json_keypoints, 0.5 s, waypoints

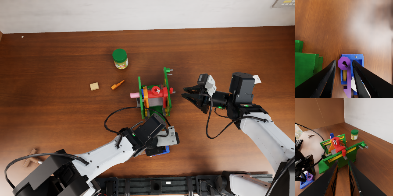R 324 -114 164, 38 86 -33, 90 -43 -9, 23. L 167 -27 25, 6 -49 -87, -99 -14 1, 37. Camera 67 31 785, 36 0 -93, -2 -100 -1
{"right": {"points": [277.9, -217.3, 204.4, 304.3, -104.4, 166.4, 343.3, -123.3, 162.4]}, "left": {"points": [159.9, 32.3, 129.5, 139.0, -31.0, 25.7, 195.6, -22.7, 25.0]}}

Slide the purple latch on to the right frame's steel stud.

{"right": {"points": [274.1, -215.8, 205.2, 301.9, -103.1, 167.4, 341.4, -123.1, 163.2]}, "left": {"points": [159.7, 33.3, 131.8, 157.4, -28.2, 28.3, 177.2, -25.3, 28.1]}}
